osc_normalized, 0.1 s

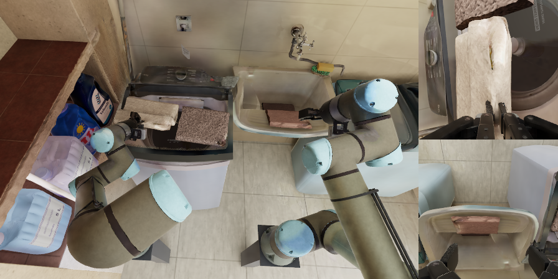R 367 -363 415, 46 1 -89, 1 100 1, 88. L 467 327 196, 73 -12 -67, -67 10 -74, 10. Camera -138 5 1059, 53 0 -85, 4 -100 2

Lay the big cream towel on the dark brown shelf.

[0.000, 0.000, 0.000, 0.000, 0.000, 0.000, -1.00, -0.001, -0.002, -0.005, 0.000, 0.000, 0.000, 1.00]
